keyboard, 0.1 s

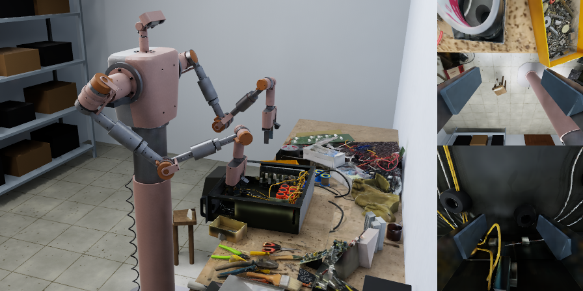R 65 843 1702, -8 100 5, -40 1 -92, 67. L 253 740 2124, -1 100 -2, -35 -2 -94, 78. Camera 879, 0 34 94, 100 0 0

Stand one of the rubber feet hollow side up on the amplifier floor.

R> a1 f5 w1 x1
